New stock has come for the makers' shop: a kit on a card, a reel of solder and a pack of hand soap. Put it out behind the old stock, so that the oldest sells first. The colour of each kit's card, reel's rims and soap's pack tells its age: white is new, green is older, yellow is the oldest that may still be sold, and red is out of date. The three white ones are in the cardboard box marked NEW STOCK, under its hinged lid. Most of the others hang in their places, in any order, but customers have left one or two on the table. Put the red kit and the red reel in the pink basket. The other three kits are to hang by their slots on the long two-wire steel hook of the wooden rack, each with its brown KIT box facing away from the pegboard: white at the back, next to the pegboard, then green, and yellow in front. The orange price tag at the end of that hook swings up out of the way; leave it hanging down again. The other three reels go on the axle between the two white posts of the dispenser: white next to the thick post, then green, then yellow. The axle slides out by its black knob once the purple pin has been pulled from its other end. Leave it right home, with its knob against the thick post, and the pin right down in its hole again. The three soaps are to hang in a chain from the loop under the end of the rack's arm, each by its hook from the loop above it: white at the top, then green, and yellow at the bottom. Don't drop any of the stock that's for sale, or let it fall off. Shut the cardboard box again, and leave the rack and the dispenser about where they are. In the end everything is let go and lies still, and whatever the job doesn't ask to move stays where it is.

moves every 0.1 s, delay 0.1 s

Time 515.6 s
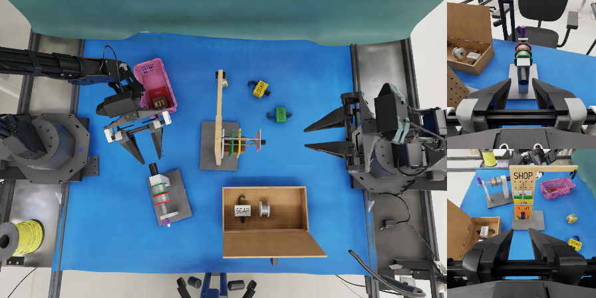C579 R541631278410543502502500600026 L455659269528533410404500470035

L499510488500500502500
L500510489
L499510489
L499509490501500501500
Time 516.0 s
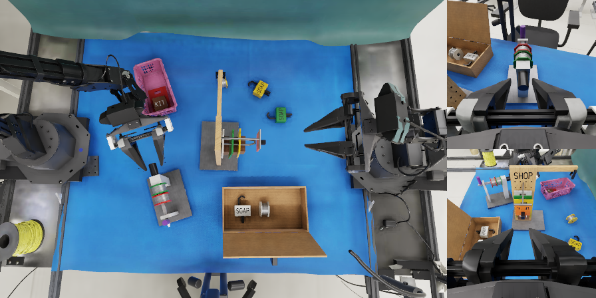C579 R541631278410543502502500600026 L455661266528534410404500471035

L499509492
L499508492
L499508491
L498507494
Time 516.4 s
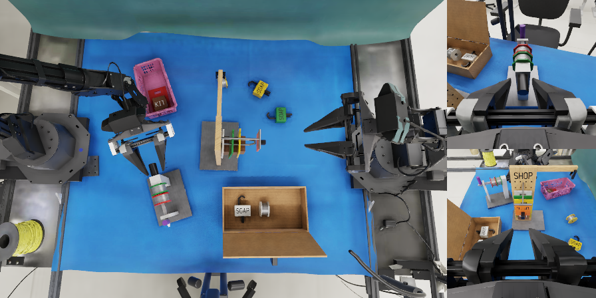C579 R541631278410543502502500600026 L456662263528535410405500470035

L497507496
L497506498
L498504499
L499502500501500500500
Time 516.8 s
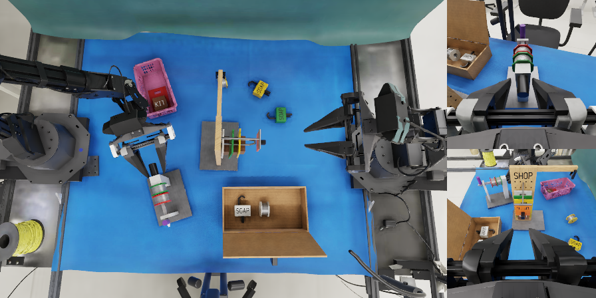C579 R541631278410543502502500600026 L456663263528535411405500470035

L499502499
hold
hold
L499501500
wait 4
L498502500
L498501500
hold
L496502500500500501500
L494504500500500502500
L494504500
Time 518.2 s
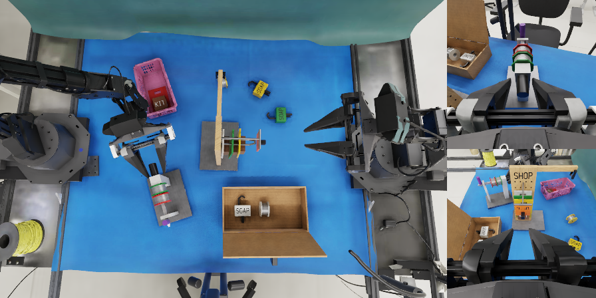C579 R541631278410543502502500600026 L456663262528535411405500470035

L496503501
L497502501
L500501501
L501500501500501500500
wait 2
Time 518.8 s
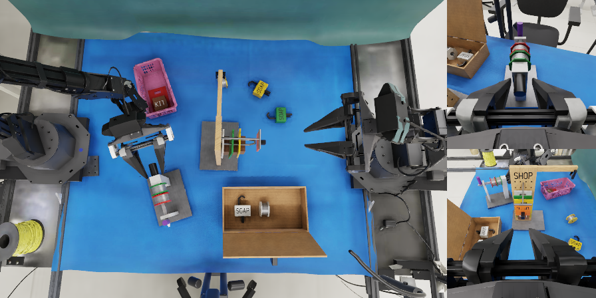C579 R541631278410543502502500600026 L455664262527536411404500471035

hold
hold
hold
hold
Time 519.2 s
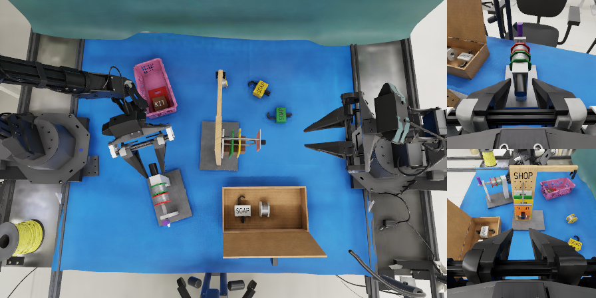C579 R541631278410543502502500600026 L455663262526536410404500472035

hold
L501500502500499500500
L502500503501498500500
L502500503
L502500502
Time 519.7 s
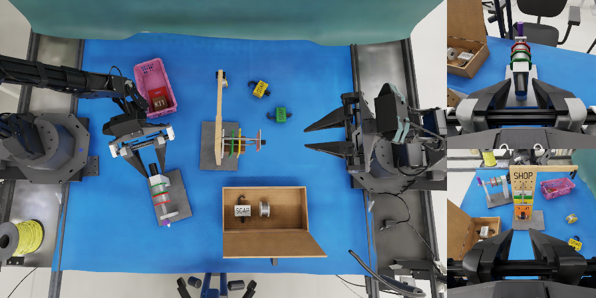C579 R541631278410543502502500600026 L456664263527536411404500471035

L501499501
L500499500
hold
hold
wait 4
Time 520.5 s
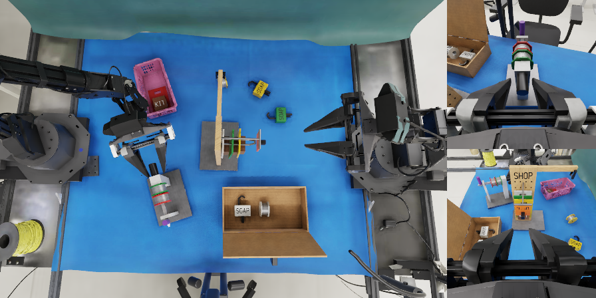C579 R541631278410543502502500600026 L456664263528537411405500470035

hold
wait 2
L500500500500500500495
L500500500500500500495
L500500499500501500494
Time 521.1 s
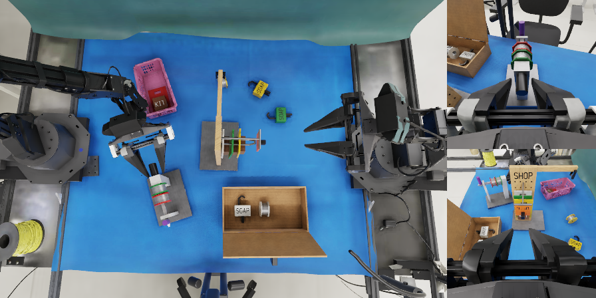C579 R541631278410543502502500600026 L456664263528537411405500470030

L500500500500501500494
L500500500500501500494
L500500500499500500494
L501500500500500500494
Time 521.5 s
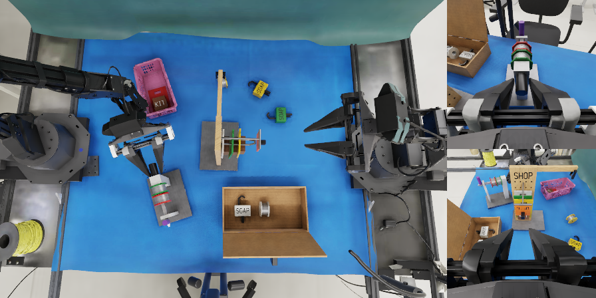C579 R541631278410543502502500600026 L456664263528537411405500470022

L500500500500500500494
L500500500500500500494
L500500500500500500494
L500500500500500500495
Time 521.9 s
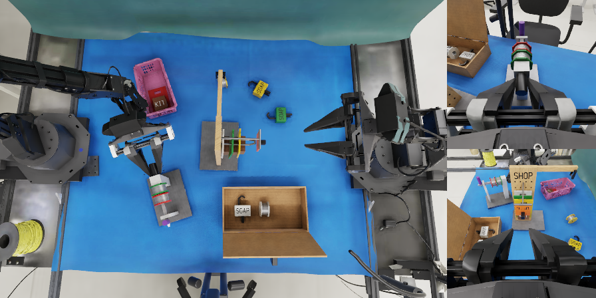C579 R541631278410543502502500600026 L456664263528536411405500470018

L500500500500501500495
L500500500500500500507
hold
hold
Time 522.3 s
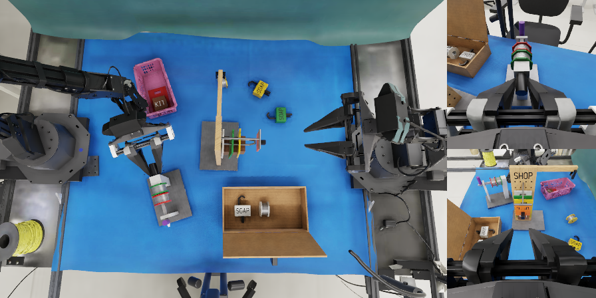C579 R541631278410543502502500600026 L456664263528536411405500470018

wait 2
R486496494500498500500
R473492488501496501500
R466488485501494502500
R464490482501494503500
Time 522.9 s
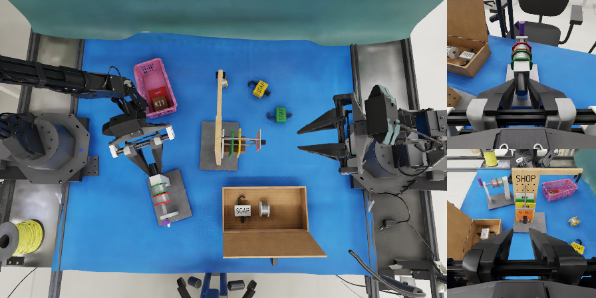C579 R534630276410543499498499600026 L456664263528536411405500470018

R462494482501495503500
R463495480501494503500
R463497480501494503500
R463498480500495503500
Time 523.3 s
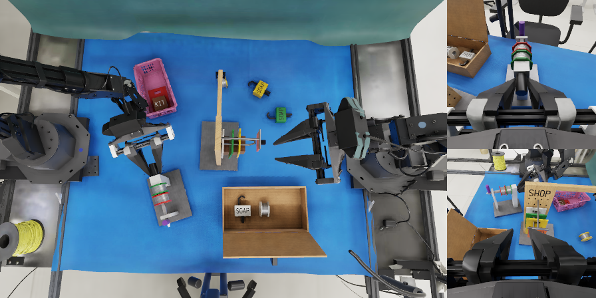C579 R522630270410542494492498600026 L456664263528537411405500470018

R465500480500495503500
R465499479501495505500
R464497477500495507500
R462495476500494508500
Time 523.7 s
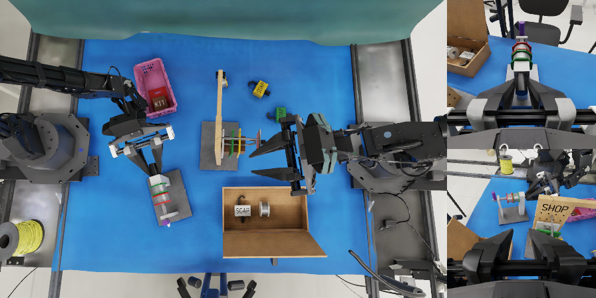C579 R509632263409540489487498599026 L456664263528537411405500470018

R474494483500496506500
R476498482500495505500
R473502479500495504500
R475503478500495504500
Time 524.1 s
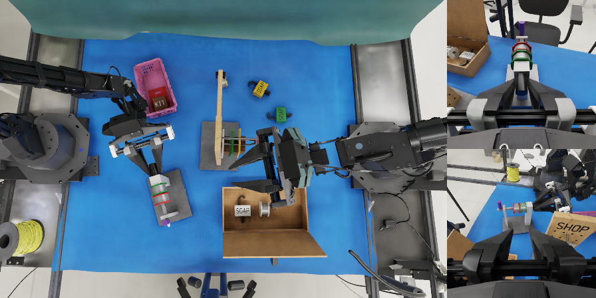C579 R500635257408536485482497598026 L456664263528537411405500470018

R475506476500495504500
R474507475499495505500
R477506478499495505500
R477508479499495505500
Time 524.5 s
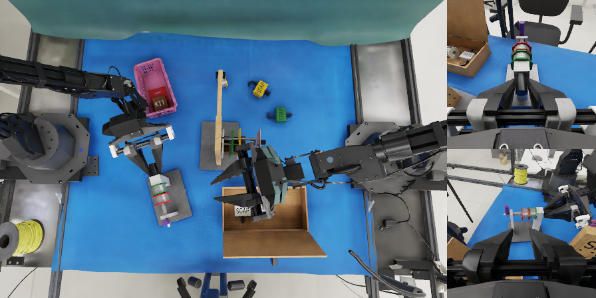C579 R491640250408534480477497597026 L456664263528537411405500470018

R476511478498495505500
R479509479498495504500
R478509479497496505500
R477509480497496505500
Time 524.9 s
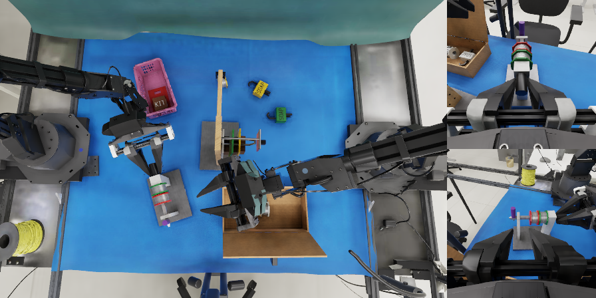C579 R483647244408531475473497596026 L456664263528537411405500470018

R478508481497496505500
R486501487498497504500
R488498489498498504500
R489497489498498505500
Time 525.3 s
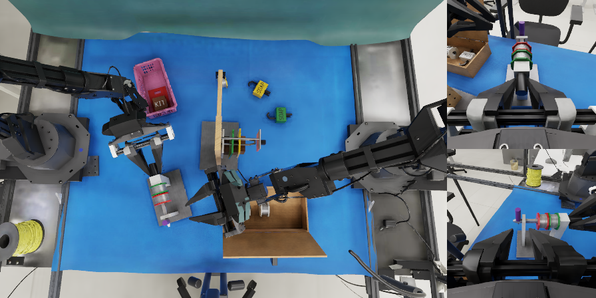C579 R477653240408529472470498595026 L456664263528537411405500470018

R489497489498499505500
R491495490498499504500
R492493491498499504500
R493493493498498504500
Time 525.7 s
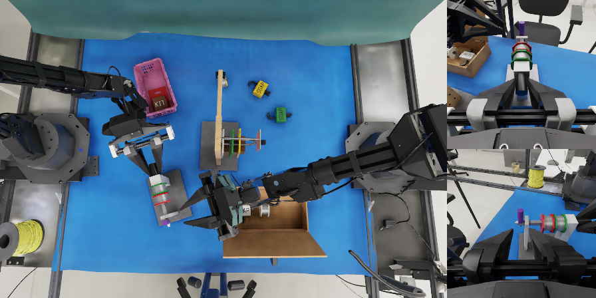C579 R474656237408527471469499595026 L456664263528537411405500470018

R493492493498498504500
R493491494498499504500
R493492495499499503500
R495490495499499503500
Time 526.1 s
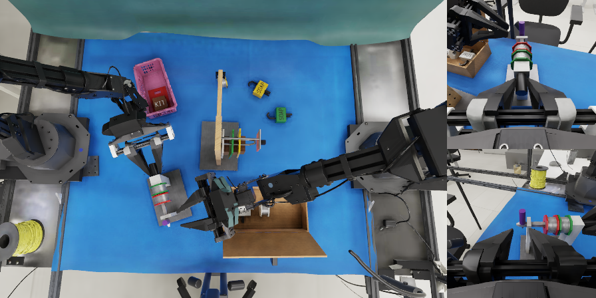C579 R472658236408525469468500595026 L456664263528537411405500470018

R497488496499499503500
R499487497499500503500
R499486497499500503500
R499486497499500503500
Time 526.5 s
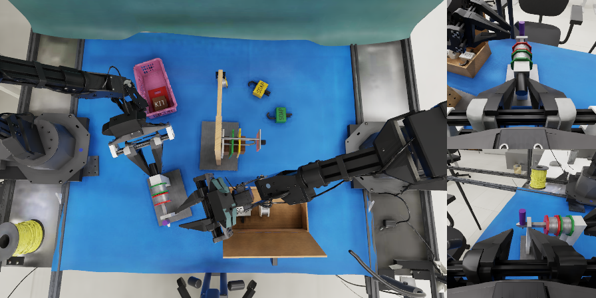C579 R472658236408525469469500595026 L456664263528537411405500470018

R499486496499499503500
R500487497499499503500
R499486496499499503500
R499487496
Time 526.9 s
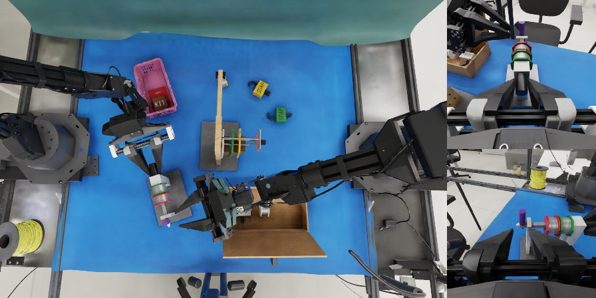C579 R472658236408525469468500595026 L456664263528537411405500470018

R499487497
R499487497
R500487497
R500487496
R500486497
R500487496
R500487497
R500486497
R500487497
R500487497
R500487497
R500487496
R500487497
R500488497
R499488498
R499489499
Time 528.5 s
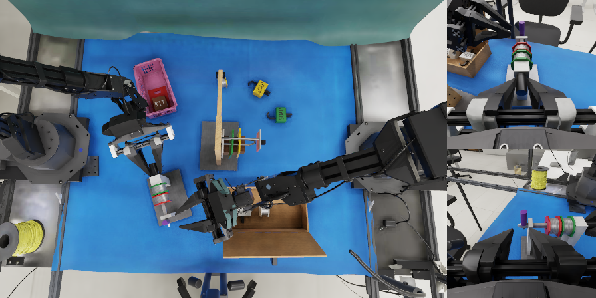C579 R472657235408524469468500595026 L456664263528537411405500470018

R499492500
R500490500
R500486499
R500488500
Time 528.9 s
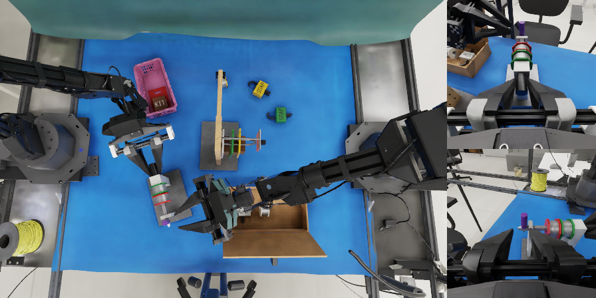C579 R472656235408523469468500595026 L456664263528537411405500470018

R500491499
R500497500
R499501500
R499502500
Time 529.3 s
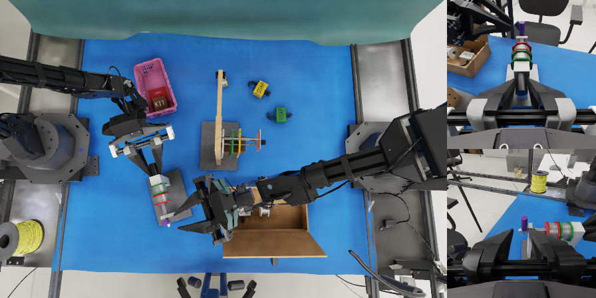C579 R472655235408523469468500595026 L456664263528537411405500470018

R500502500
R500504501
R500504501
R500504501
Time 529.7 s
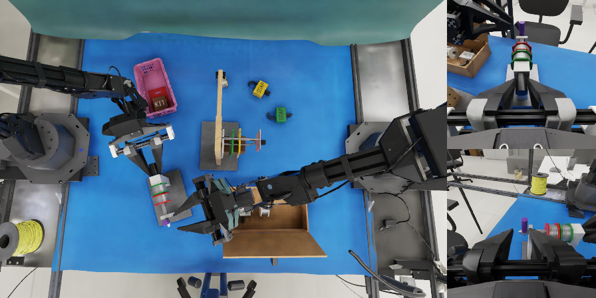C579 R471654235408522468468500595026 L456664263528537411405500470018

R500504501
R500504501
R500504501
R500504501
R500504501
R500504501
R500504501
R500503501
R500502501
hold
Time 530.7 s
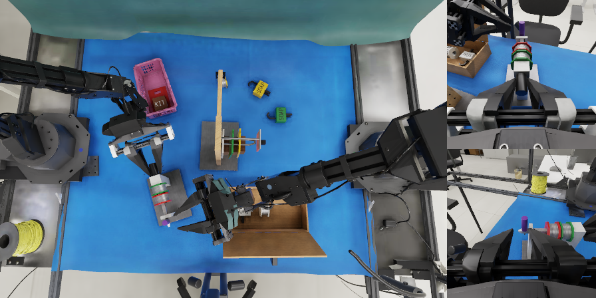C579 R471655235408522469468500595026 L456664263528537411405500470018

hold
R494501501
R488500500499500501500
R489499500
R489500501
R489499500499501502500
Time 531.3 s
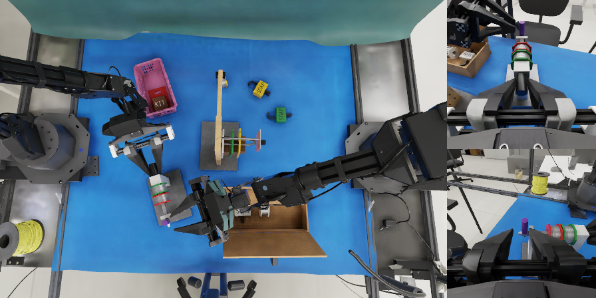C579 R469656234408522468467500594026 L456664263528537411405500470018

R490499500
R490499501
R490498500
R490498500
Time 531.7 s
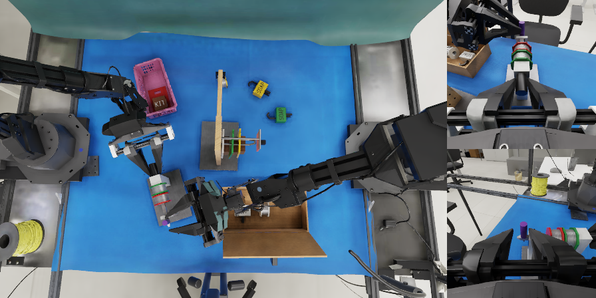C579 R466656233407520468468501595026 L456664263528537411405500470018

R491498501
R494498502
R497498502
R498498501
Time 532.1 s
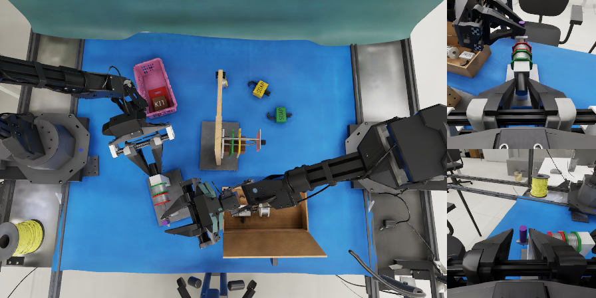C579 R464656233407520468468501595026 L456664263528537411405500470018

R499499501
hold
R499498501
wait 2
R499498500
R499498501
R499498500
hold
R499499502499500501500
R499499504
R499499504
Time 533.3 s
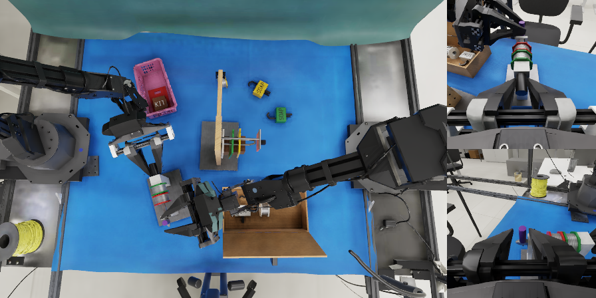C579 R464656233407519468468501595026 L456664263528537411405500470018

R499499503
R500500500
R501501499
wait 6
R501500498
R502502497
R502503498
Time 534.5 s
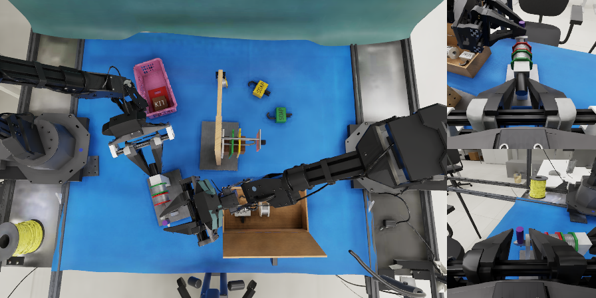C579 R463656234407519469469502595026 L456664263528537411405500470018

R502502497
R501502497
R501502498
R501502498
R502502498
R501501498
R501501498
R501501498
R501501498
R501501498
R502502498
R501501498
R501501498
R501502499
hold
R501501499501500500494
R501500499501500500494
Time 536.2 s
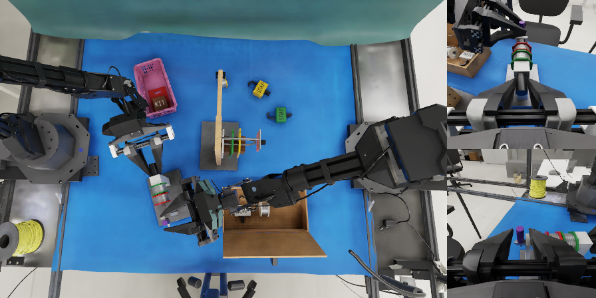C579 R463656234407519469468501595023 L456664263528537411405500470018

R501500500501500500488
R500500501500500499489
R500500501500500499491
R500500501500500500494
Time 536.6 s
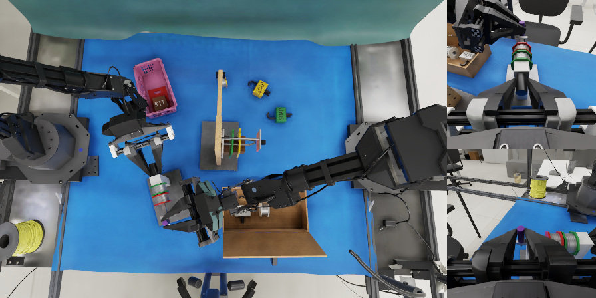C579 R463657234407519469468501595011 L456664263528537411405500470018

R500500501500500499495
R500500501500500500495
R500500501500500499504
hold
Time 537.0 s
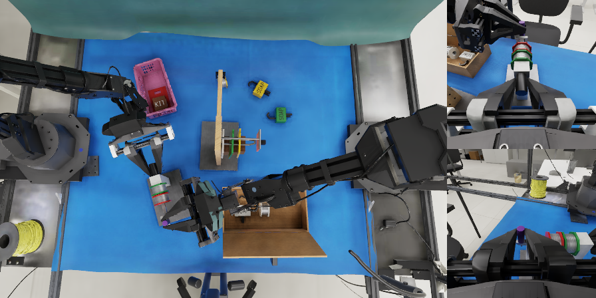C579 R463657234407519468468500595011 L456664263528537411405500470018

hold
hold
hold
hold
hold
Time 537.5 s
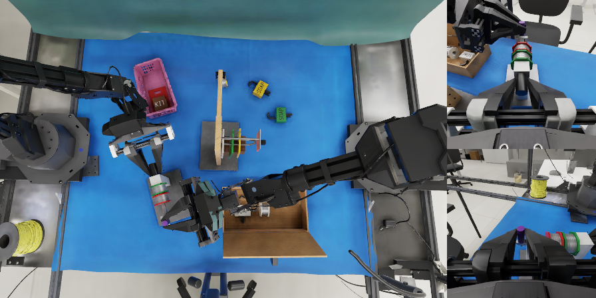C579 R463657234407519468468500595011 L456664263528537411405500470018

R501493501
R500486501499501500500
R500482501
R500477500
R500472500
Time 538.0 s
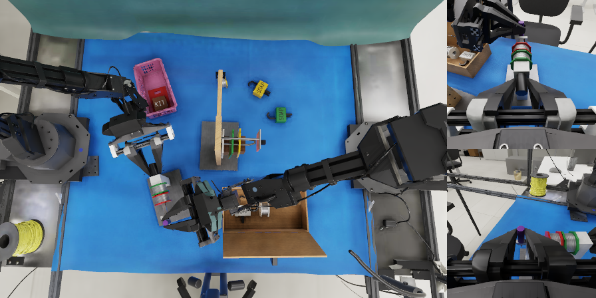C579 R464656234407522469468501595011 L456663263528536411405500470018

R499468500499500503500
R499466500499500503500
R499466500499500504500
R498471500498500504500
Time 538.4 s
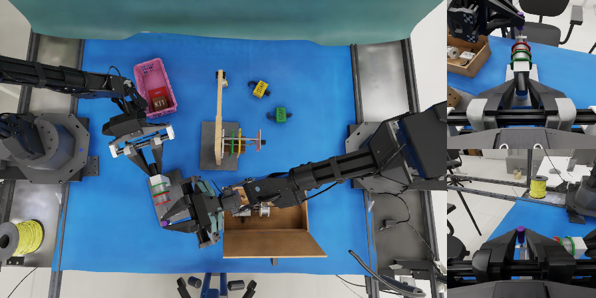C579 R464651234408522469468500595011 L456663263528536411405500470018

R498478500498500503500
R498484500
R498486501
R498484501499500503500
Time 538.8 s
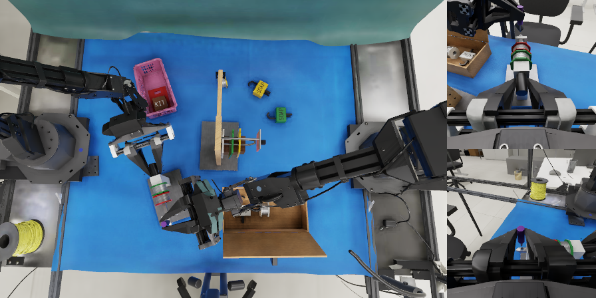C579 R464649234408522469468501595011 L456663263528536411405500470018

R498485501
R498485502499501503500
R498484502499501503500
R498484502499501503500
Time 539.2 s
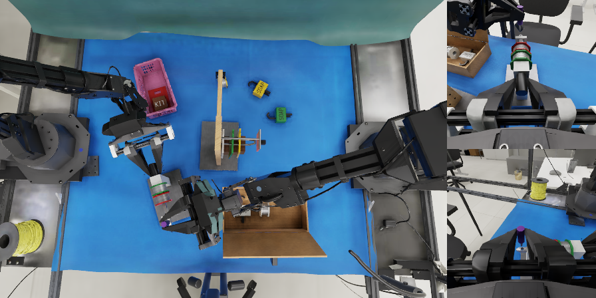C579 R464649234408522469468501595011 L456663263528536411405500470018

R498484501499500503500
R498485501499500503500
R498484501499500503500
R498484502498501503500
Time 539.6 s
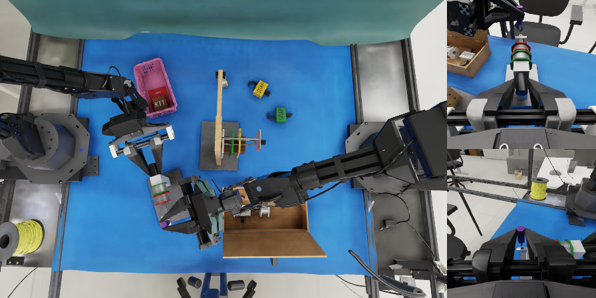C579 R464650234408522468467500595011 L456664263528536411405500470018

R498485502499501503500
R498485502499501503500
R498485501499501503500
R498484501499501503500
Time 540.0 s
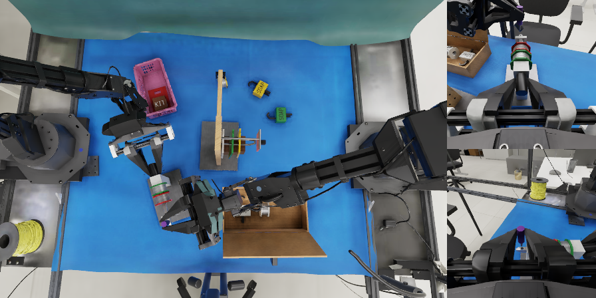C579 R464650234408522469468501595011 L456664263528537411405500470018

R498484501499500503500
R498484500499500503500
R498484501499500503500
R498485501498501503500
